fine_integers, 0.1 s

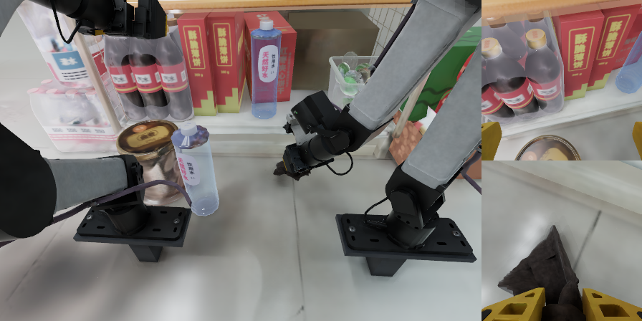R 229 -88 -29, 57 25 -79, 40 -91 1, 25. L 235 246 295, 85 -18 -50, -21 -98 0, 93. Camera -264 5 410, 74 8 -67, 8 -100 -4
22851,-8800,-2906,-27886,-5925,-9691,2517,23526,24596,29532,26224,-2761,15143,9318

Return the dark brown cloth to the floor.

20467,-8965,-6310,-27954,-6818,-8740,0,23521,24594,29528,26224,-2762,15140,9376
